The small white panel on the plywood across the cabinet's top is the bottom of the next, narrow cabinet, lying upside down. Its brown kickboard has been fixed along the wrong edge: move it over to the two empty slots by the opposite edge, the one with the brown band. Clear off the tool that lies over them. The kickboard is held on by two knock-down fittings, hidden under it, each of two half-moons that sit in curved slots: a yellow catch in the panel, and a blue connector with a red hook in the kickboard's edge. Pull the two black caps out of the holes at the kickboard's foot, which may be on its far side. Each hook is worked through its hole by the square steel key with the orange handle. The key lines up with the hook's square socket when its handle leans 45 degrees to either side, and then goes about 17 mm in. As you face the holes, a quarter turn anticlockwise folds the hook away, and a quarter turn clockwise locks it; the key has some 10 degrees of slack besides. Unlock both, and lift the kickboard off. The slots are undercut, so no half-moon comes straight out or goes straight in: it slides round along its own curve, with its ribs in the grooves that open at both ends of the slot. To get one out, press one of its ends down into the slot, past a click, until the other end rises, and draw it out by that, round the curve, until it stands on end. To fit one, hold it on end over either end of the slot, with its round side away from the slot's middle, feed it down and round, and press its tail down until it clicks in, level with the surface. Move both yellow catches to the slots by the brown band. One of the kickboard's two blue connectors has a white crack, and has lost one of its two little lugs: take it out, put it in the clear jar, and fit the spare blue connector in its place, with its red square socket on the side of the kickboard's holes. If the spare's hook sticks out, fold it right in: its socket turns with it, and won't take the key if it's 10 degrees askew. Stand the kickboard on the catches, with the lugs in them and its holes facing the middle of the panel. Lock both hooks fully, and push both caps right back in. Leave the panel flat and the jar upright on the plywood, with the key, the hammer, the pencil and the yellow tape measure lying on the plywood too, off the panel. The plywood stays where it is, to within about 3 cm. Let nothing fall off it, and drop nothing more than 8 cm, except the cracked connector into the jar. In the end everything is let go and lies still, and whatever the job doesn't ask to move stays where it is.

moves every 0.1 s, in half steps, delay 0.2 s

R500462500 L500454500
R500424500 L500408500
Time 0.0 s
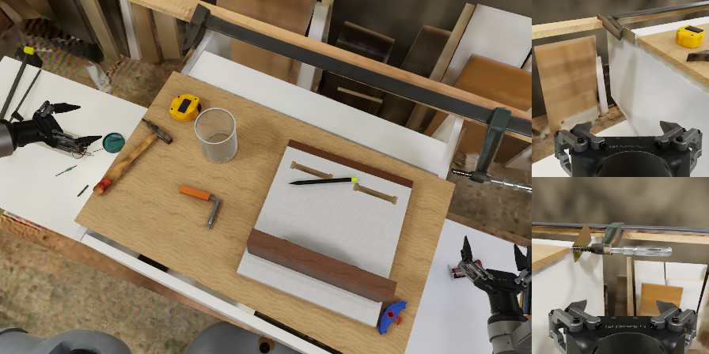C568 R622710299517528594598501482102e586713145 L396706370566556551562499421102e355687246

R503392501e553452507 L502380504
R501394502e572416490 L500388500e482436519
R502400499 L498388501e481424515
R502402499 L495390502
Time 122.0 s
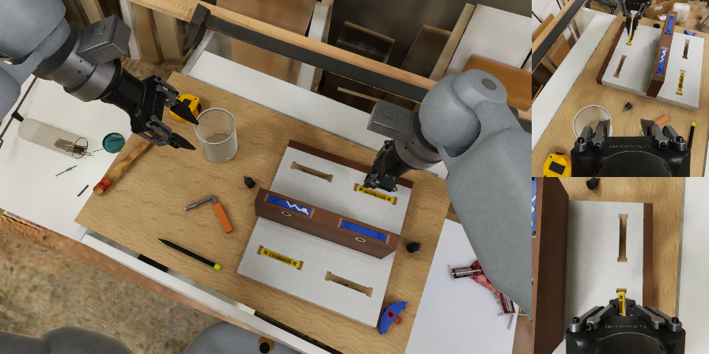C568 R547681317482598506535501594008e573588226 L470648328553584496495499400047e392582249

R512482488502504504500 L514516478501506502460
R526466475502508505500 L529532456502510505460
R534454469505512506500 L537542442501512508463
R521470478504508505500 L525528458500508504482
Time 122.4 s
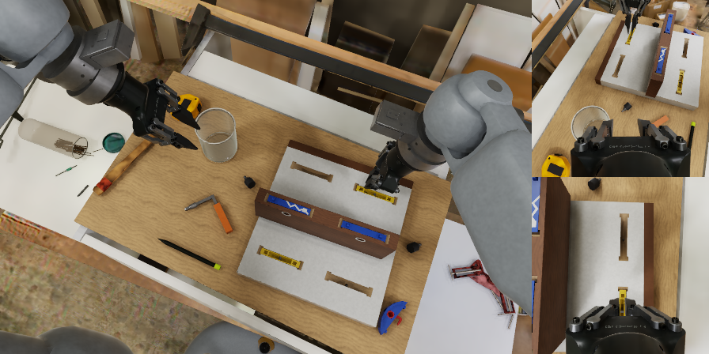C568 R550678315481598507537500593008e575587223 L473651325552585496492500400018e392581248

R524474470505508506500 L523530459498508505500
R533474457506512508500e514484434 L530534454501510506500
R544466452507516510500e514480419 L536542442501512508500
R530478465504510505500 L523530459501508506500
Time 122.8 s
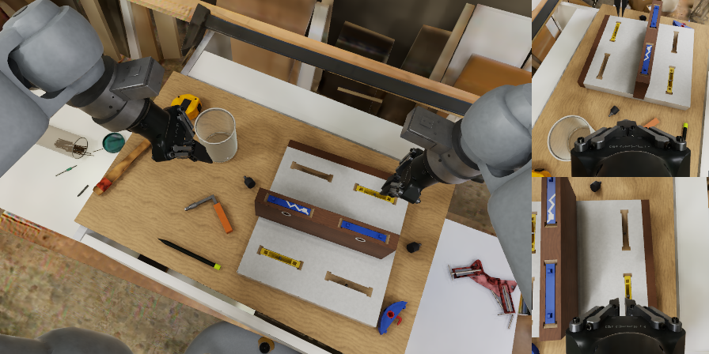C568 R555672309476596512544499590008e579585213 L479657316548587493486500401000e393580246

R531480466505510506500 L523530459501508506500
R534476458506512508500 L530534454501510506500
R544468452507514510500e506490421 L533542441499512507500
R527478466505510506500e490486448 L521532460499508507500
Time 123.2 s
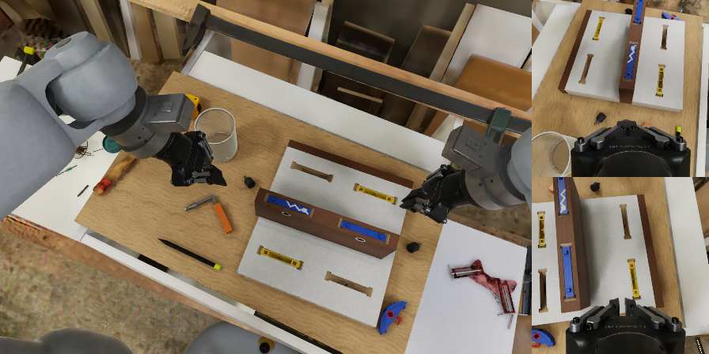C568 R562667301473595518551499586008e581583200 L485663307544589491480500402000e396578245

R531478466505510506500 L521532460501508506500e525486493
R536474458506512508500 L530536454501508506500
R543468450507516510500e505502423 L531544442500512509500
R527478466505510506500e491496449 L520532461501508506500
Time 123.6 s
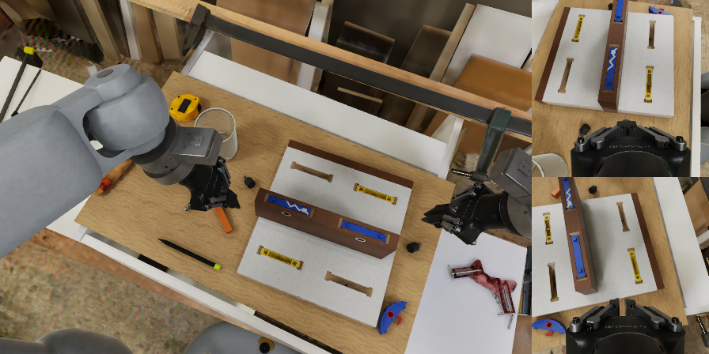C568 R569662294469592524558498582008e582582188 L490670299540591489475500403000e400576244

R528478465505510506500 L521530460501508506500
R533474457507512510500 L529534452501510506500
R540470453507514510500 L530540445500512509500
R529478467505510506500e489500457 L520532461499508507500
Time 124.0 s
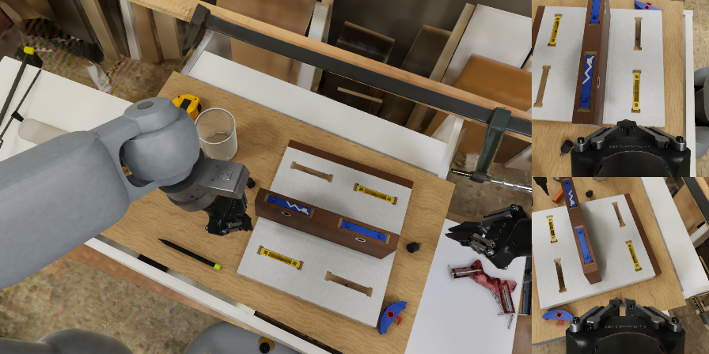C568 R576657286466589530564499577008e583583177 L496676290535593488468499405000e405574243

R523482472505508506500e481494467 L507516482
R523484472504508505500 L500504496
R520484476504508505500
R515488480502506504500
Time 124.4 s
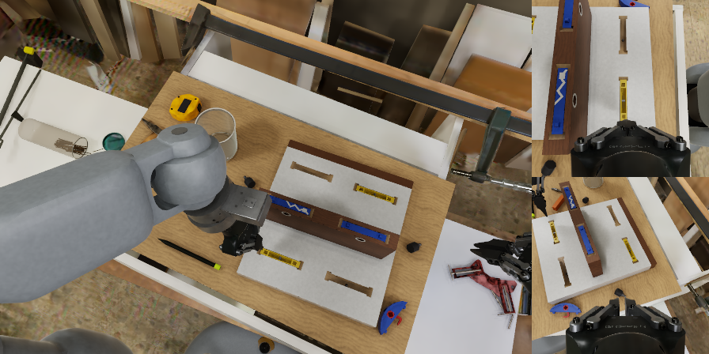C568 R581653280464587535569499572008e582584168 L498680285532594486465498406000e409573244

R512490484502504504500
R510492489
R510492489503504503500e484492489
R508492490e481490491
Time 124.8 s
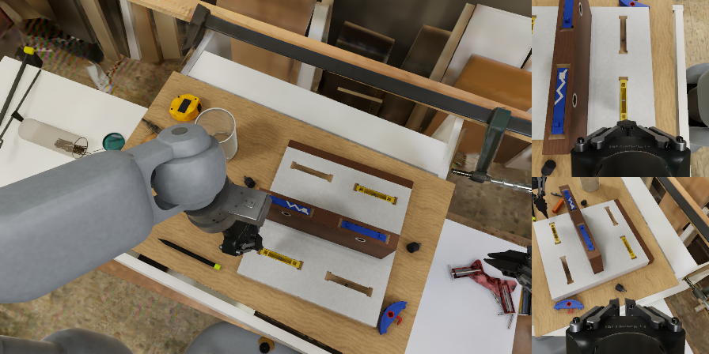C568 R584651276464585537571500570008e582585164 L498680285532594486465498406000e409573244

R512494488500504500500
R508494490501504502500
R506494495
R502496499
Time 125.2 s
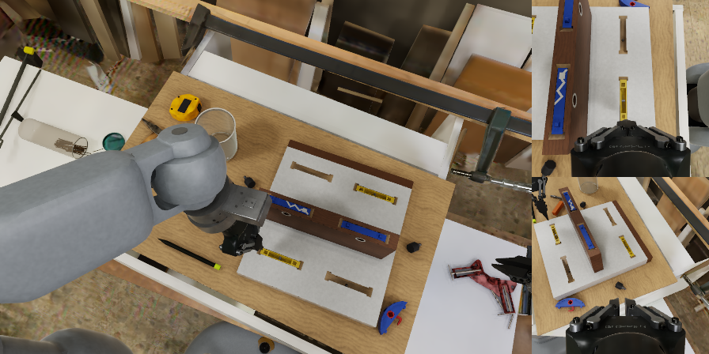C568 R586649274463585539573500568008e580585162 L498680285531594486465498406000e409573244

hold
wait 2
L506516499
L513530499
L509534496
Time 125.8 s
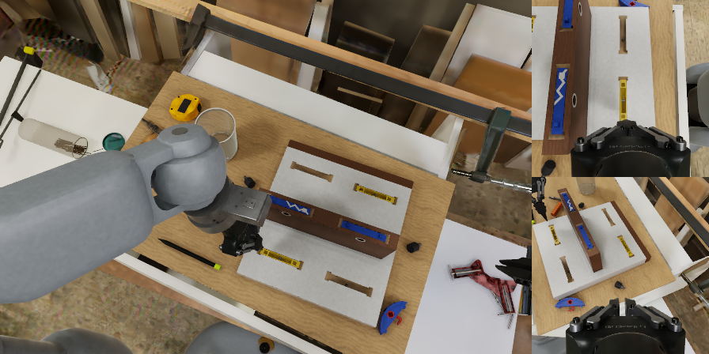C568 R586649274463584540573500568008e580585161 L499681286532594486465498406000e410573245

L507528497502502499500
L505520498e497504519
L505516496e496504521
L511512495
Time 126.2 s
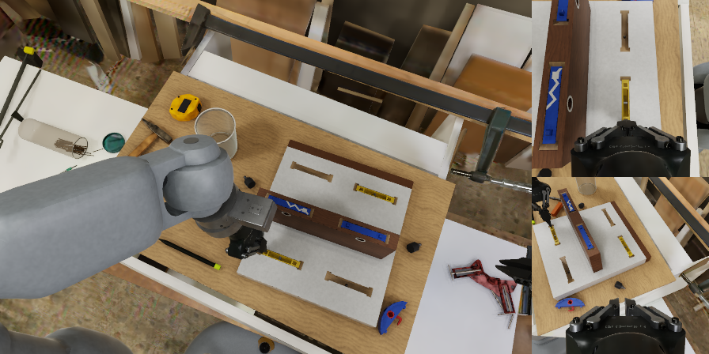C568 R586649274463584540573500568008e580585161 L500686285532594487465499406000e412573248

L516512493
L516510493
L516506493
L518504492
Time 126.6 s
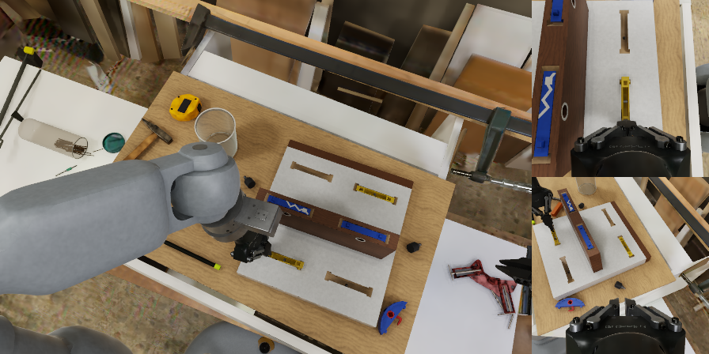C568 R586649274463584540573500568008e580585161 L503689284532594487465499406000e413573250

L519502494
L506476499500500500527e491502500
L494452505500500500527e476504485
L495428504499500498522
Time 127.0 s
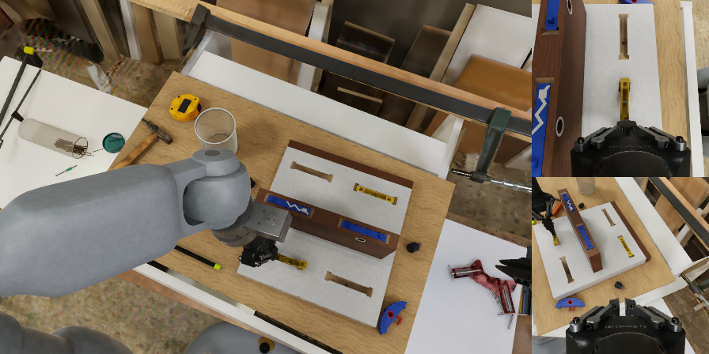C568 R586649274463584540573500568008e580585161 L505688283531594487465498406004e414572250

L502418504499500498515
L504446509501500497505
L505480506
Le505498491
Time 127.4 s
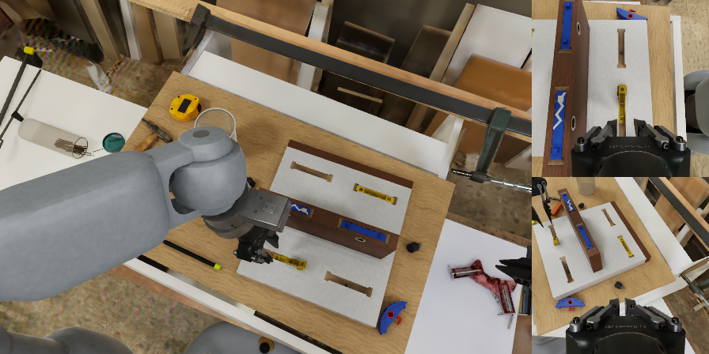C568 R586649274463584540573500568008e580585161 L505675283532594486464498407026e411573246

Le505496491
hold
hold
hold
